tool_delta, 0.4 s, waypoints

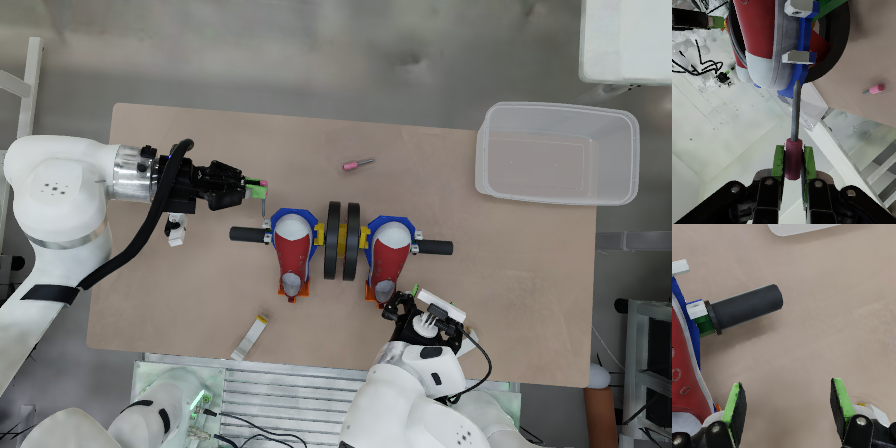R 190 669 -114, 47 76 45, 86 -27 -44, 66. L -141 612 95, 92 39 -4, -28 72 63, 12. Camera 819, 0 100 5, 100 0 0

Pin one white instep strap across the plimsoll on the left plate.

R471602557482445519499 L500500500500500500488
